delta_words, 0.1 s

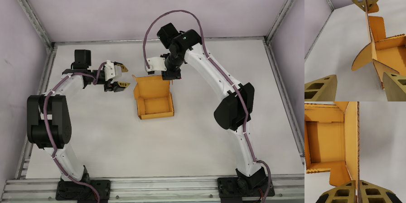R 30 767 544, -28 95 15, -10 -18 98, 1. L -127 780 547, 90 36 23, 13 27 -95, 51. Camera 943, -2 87 48, 100 3 0

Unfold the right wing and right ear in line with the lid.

R right 0 tipaway 0 close 1 L right 13 down 1 near 2 tipnear 1 cw 2 tipright 1 open 1
